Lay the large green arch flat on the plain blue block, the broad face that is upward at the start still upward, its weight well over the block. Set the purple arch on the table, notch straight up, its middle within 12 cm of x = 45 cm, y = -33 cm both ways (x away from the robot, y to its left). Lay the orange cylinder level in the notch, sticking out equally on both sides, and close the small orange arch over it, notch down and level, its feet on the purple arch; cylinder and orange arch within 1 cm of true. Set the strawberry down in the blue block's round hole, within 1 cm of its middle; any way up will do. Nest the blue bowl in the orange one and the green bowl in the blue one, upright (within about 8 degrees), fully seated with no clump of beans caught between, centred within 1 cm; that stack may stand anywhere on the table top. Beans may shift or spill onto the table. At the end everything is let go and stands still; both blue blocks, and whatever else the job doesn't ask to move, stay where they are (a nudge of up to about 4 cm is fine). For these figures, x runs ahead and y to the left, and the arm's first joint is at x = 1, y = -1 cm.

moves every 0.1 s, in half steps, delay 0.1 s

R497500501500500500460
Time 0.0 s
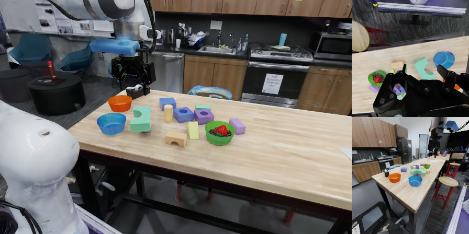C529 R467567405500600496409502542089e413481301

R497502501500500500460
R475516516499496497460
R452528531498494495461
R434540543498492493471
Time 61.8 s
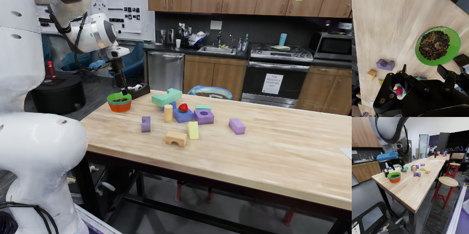C529 R444597472528596492481514597089e428486368

R551496402516504480500
R550496404517504479500
R547496407516504480500
R546500408514504480500
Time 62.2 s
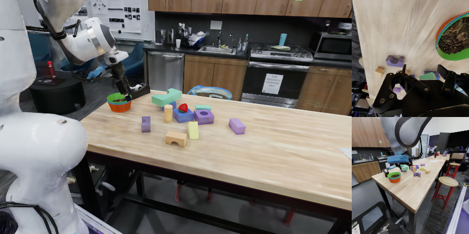C529 R451597461538592497485510598089e428481357

R547504411514504480500
R548508414514504482500
R545518423513502483500
R540524434511502487500
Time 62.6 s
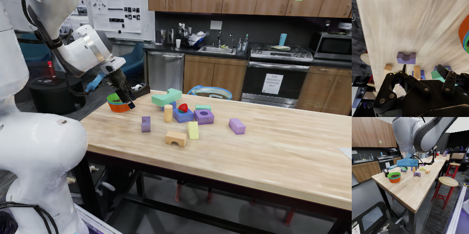C529 R459599446550586501488506599089e428478346

R533526448510502491500
R527528463509502493500
R524524477508500497500
R520522486505500498500
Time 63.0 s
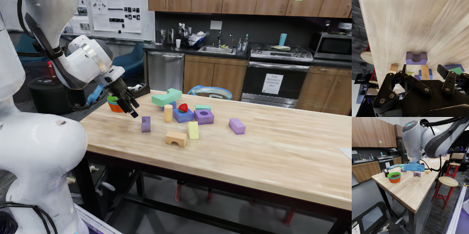C529 R463603437556583504489503599089e428477341

R518518492
R516512498504500500500
R516512504
R516514508
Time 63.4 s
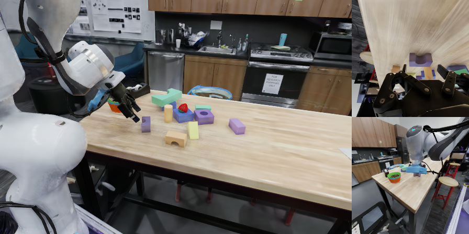C529 R465606435557582505489502599089e428477341

R516516508
R517520511
R515518512
R510516512
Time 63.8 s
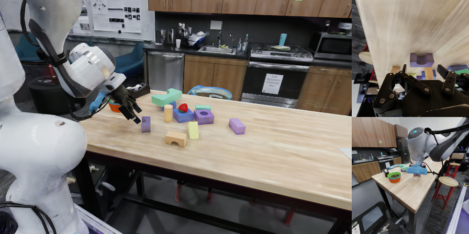C529 R466607434558581506489500599089e428477341

R508512512
R508508514
R508508514
R509506514
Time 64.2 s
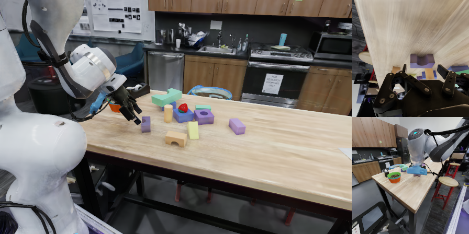C529 R466608434558581506489500599089e428477342

R508506512
R508504512
R505502510
R502500507
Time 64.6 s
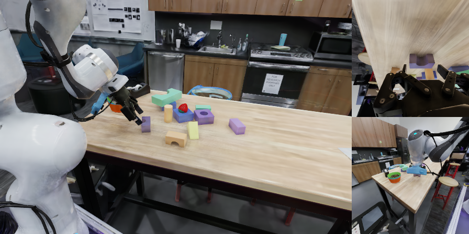C529 R467609435557582506489500599089e429477343

R499500504
hold
hold
hold
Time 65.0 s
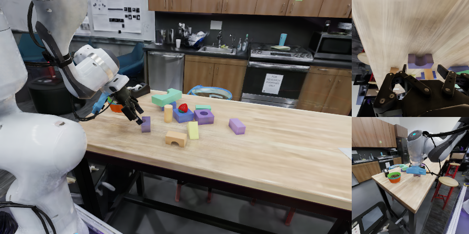C529 R468609436557582506489500599089e429477344

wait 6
R501500498
R503502499
R505506498
R507510498
R510516497
R511522498
R516528498
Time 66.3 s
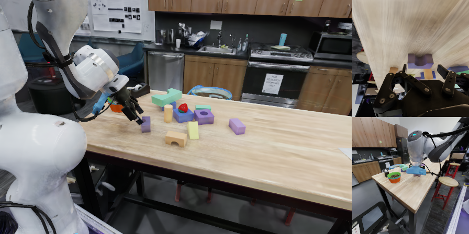C529 R468609436557582507488500599089e429478344

R518532498
R521534502
R521536502
R520532503
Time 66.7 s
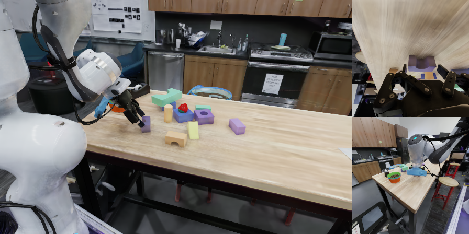C529 R469613436557582507487501599089e430478347

R519530505
R517522506
R515518506
R512512507502504501460
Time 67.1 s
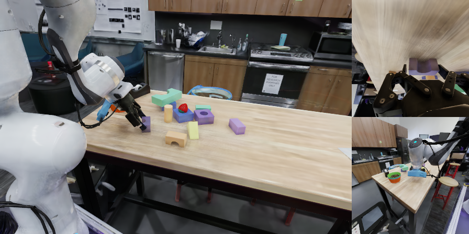C529 R471616436557582506487501599089e431479350

R510510506502504501460
R509508505502504501460
R509508504502504501460
R508510501502504501460
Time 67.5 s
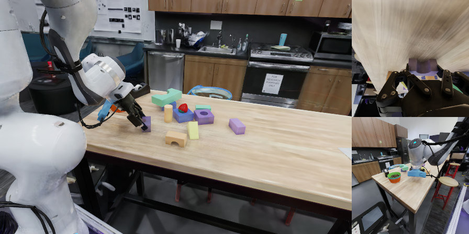C529 R471616436557582507487501599074e431479351

R508508501502504501460
R508508501502504501460
R506508500
R503508499
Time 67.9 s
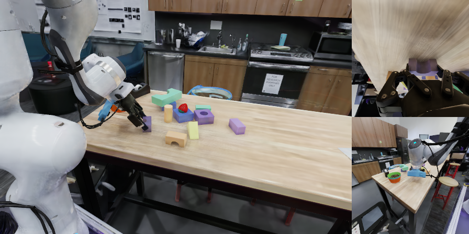C529 R472616436557582506488501599074e431479351

R501508498
R499508497
R499496497
R499486497
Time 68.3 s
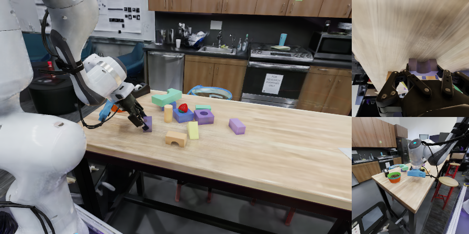C529 R472617437557582507489500599074e431479351

R499466497
R497446497
R495434496
R494422493
R495432490
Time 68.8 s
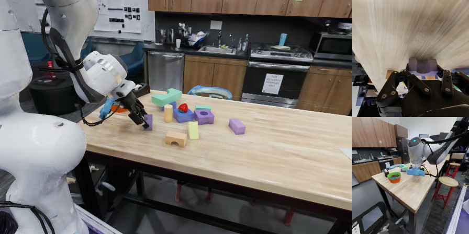C529 R473614438557582507490499599074e431479350

R495446485
R494462483
R491472479494498500490
R491476479494498500490
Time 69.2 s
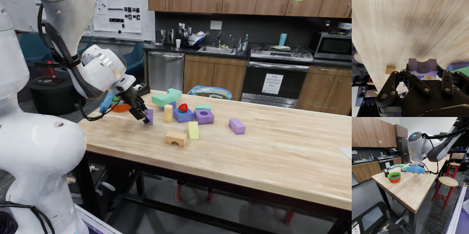C529 R473609439557582508489498599074e431478346

R492476482
R495482485
R495488490
R498496495
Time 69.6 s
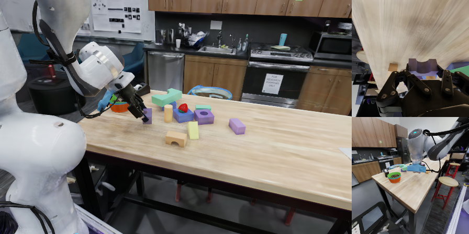C529 R472607437557582506489500599074e430477343

hold
R499504504
R500504506
R500504506
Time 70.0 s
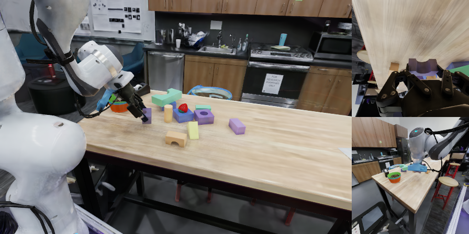C529 R472606436557582507488500599074e429477341

R500504506
R500504506
R500504504
R500504504
R502504505
R502504505
R502502505
R503502503
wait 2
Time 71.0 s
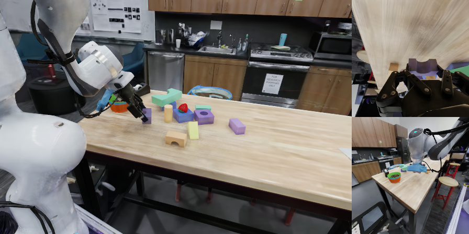C529 R472606436557582506488500599074e430477342

hold
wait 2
R511484494499504508490
R527470487500508517490
R545450479498510527490
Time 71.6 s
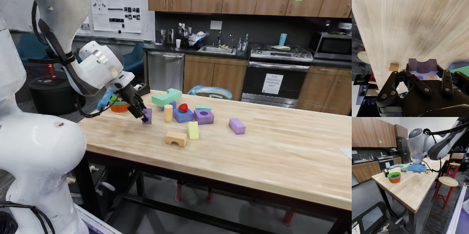C529 R473606436555583505490501600074e430477342

R557432475500508534490
R563424469502508539490
R567422464504510540490
R572430459505510543490
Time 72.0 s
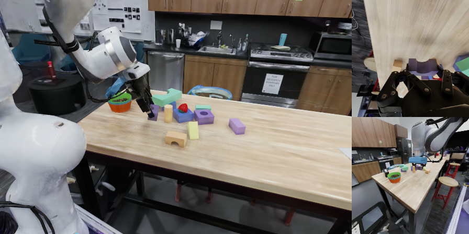C529 R480599433540592500498501600074e432476336

R573438455504512546490
R576450454503512548490
R579460456505514549490
R580470458507514550490
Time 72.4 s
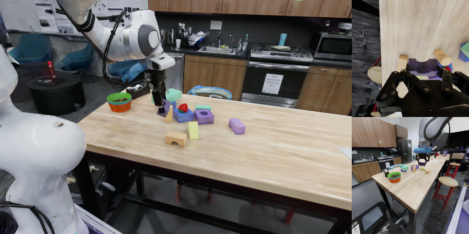C529 R491591427516599500507499600074e434476330

R583480461507516550490
R587490463507516550490
R590496466507516548490
R594504468507516548490
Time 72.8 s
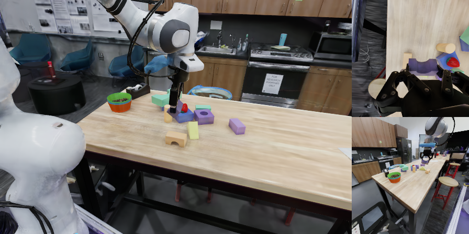C529 R502588421488599505517497598074e438477333

R596508468507516548490
R598516467509516549490
R600524468510516547490
R603536467510516547490
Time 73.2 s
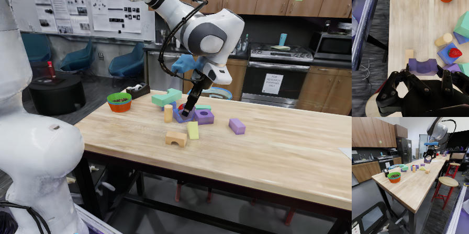C529 R511588416467593513526496596074e443479342

R603546467511514545490
R598558467511514543490
R595568466512514541490
R589574468513514539490
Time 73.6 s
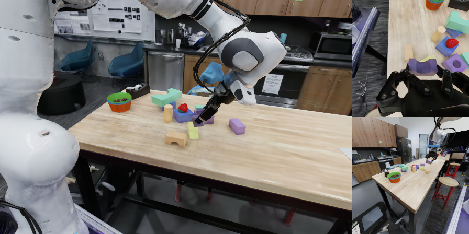C529 R523591412447582524536496593074e455487358

R585574468513512539490
R565554476508508529490
R561550476510508525490
R553542480508508523490
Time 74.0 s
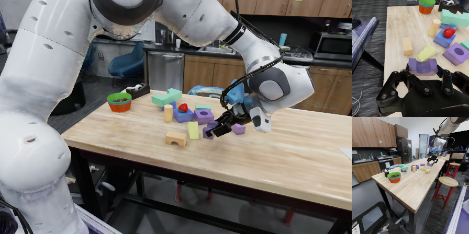C529 R533603408435568534544497590074e473502366

R550534481511508521490
R542524480507506516490
R536526479506504513490
R528524483503504510490
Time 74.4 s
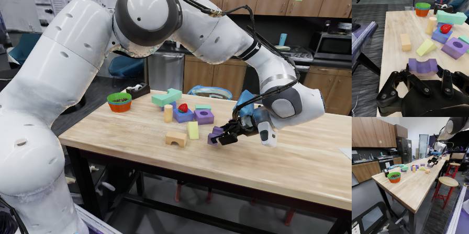C529 R538608406430560539547497588074e482511366

R522524487503502508490
R520522486502504505490
R518514486502504505490
R517512485
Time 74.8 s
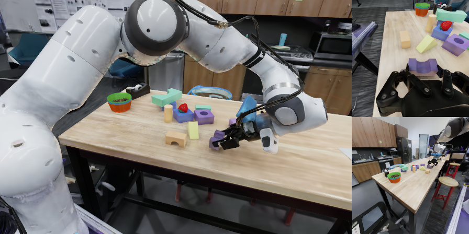C529 R539612406429558539547498588074e485516366

R517512485
R515512484
R515512484
R515512484
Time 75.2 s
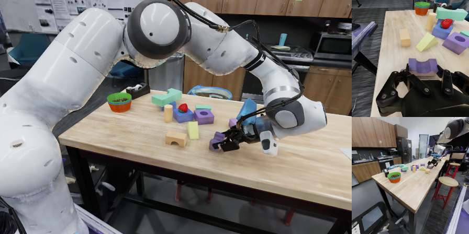C529 R540614406428557540547498588074e486517366

R515508484
R516504487
R516504487
R514504486
R515504484
R515504484
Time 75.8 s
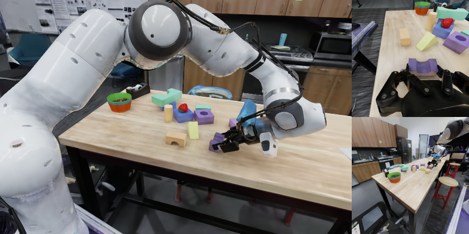C529 R540615406428557540547498588074e486518366

R515504484
R511504487
R505504491
R501506498
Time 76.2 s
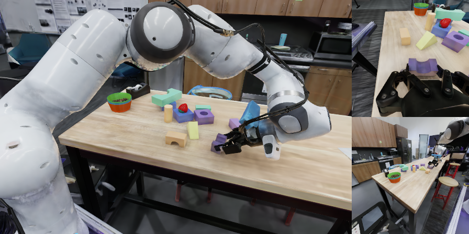C529 R542615404428556542549497587074e488518364

R497504501
R497504501
R497504501
R497504501
R497504501
R497504501
R497504501
R497504501
R497504501
R497502501
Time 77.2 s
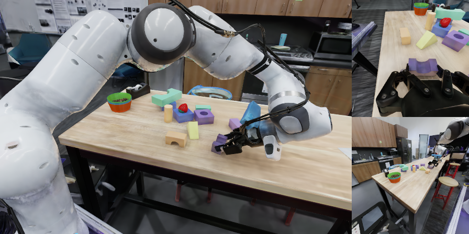C529 R542615404428556542549498587074e488519364

R497504501
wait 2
R498504499500500500514
R498502499500500500514
R498502499500500500514
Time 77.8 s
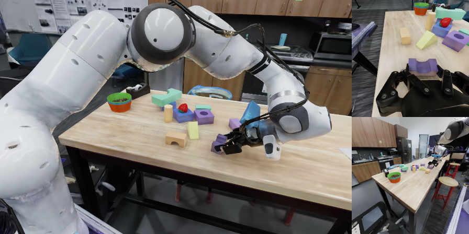C529 R541615405428556541548498587077e488519364

R501500498501500498507
R505490498
R508482497
R506480496
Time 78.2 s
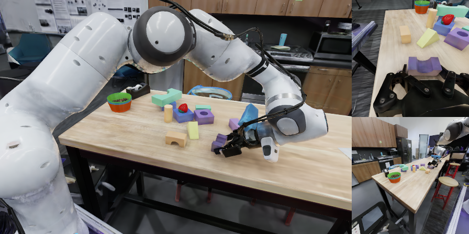C529 R541618405428556540548499588088e488520365

R505482498
R503484499
R499490497
R497496497
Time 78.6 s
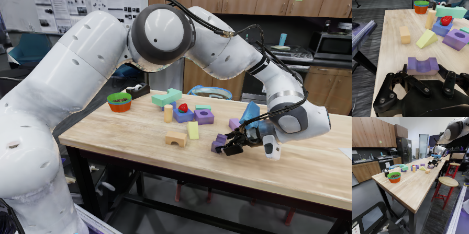C529 R542615405429557541548498588088e488519365

R498484495
R500468494
R505442493
R505418493
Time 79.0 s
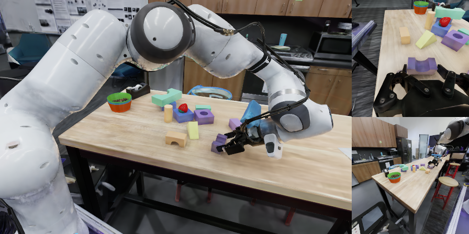C529 R543614404429557541549497587088e488518364

R496416505497496501500
R487424517495496502500
R467440536493492502478
R449454555491490501478
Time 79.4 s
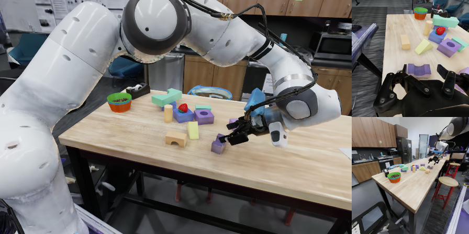C529 R543602404430558541547495588086e485513362

R434464571492488499482
R424470576490488498492
R424474576491488496500
R427480573491490495500
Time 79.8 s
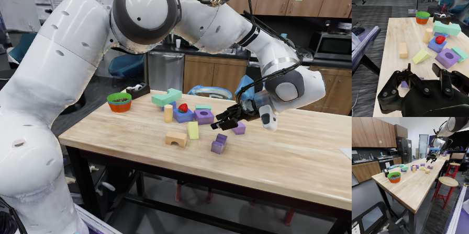C529 R536596414428560535541496591066e480508365

R429484573492490493500
R430486570492492493500
R430490570492492493500
R428494571492492493500
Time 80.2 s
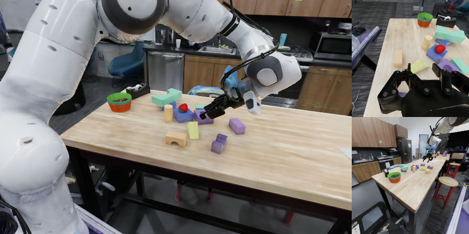C529 R527593424427562529535497594066e474504368

R430496570492492493500
R430498570492492493500
R431498568492492493500
R437498564492492493500
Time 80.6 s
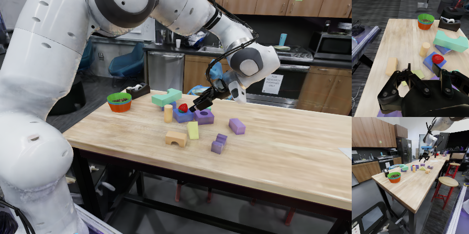C529 R517592435428566523529497596066e468501370

R449498549493496495500
R459500540493496495500
R466502532495498496500
R470502529495498496500
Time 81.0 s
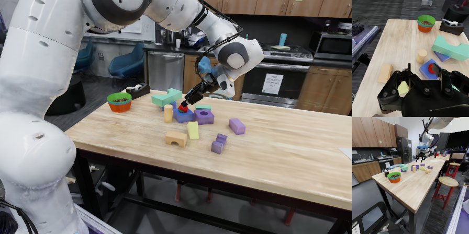C529 R509591444429568518523498597066e464500372

R473502526494500498500
R475502525494500498500
R479502520494500498500
R482504519494500498500
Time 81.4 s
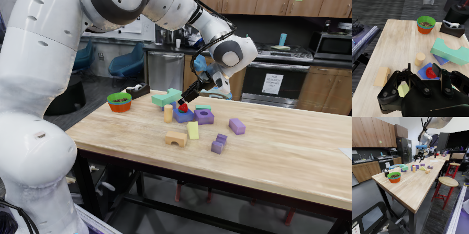C529 R505590447429569517521498598066e462500373

R484504520495500496500
R484504520495500496500
R484502520495500496500
R488502515494502498500
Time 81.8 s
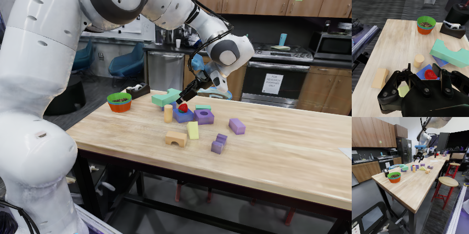C529 R504590449430570516520498598066e461499373

R491502512494502498500
R495504509494504498500
R495504507494504498500
R495504507494502498500
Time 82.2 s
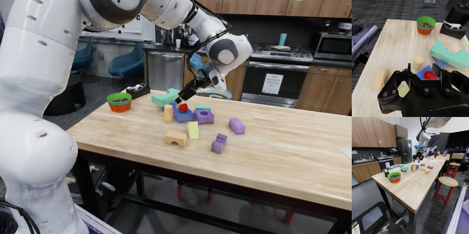C529 R503590450430570515520498598066e461499373

R493504506
R495504507
R496502505
hold
